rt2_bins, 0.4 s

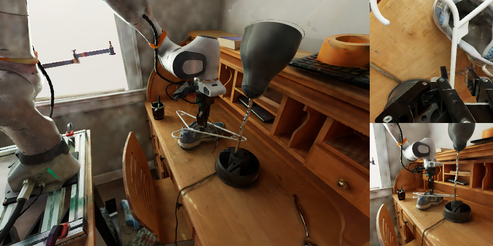R 564 -78 130, -3 -8 -100, 70 71 -7, 25. Camera 246 -589 563, 34 75 -57, 91 -41 0

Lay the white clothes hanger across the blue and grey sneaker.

0 108 137 180 128 128 128 47
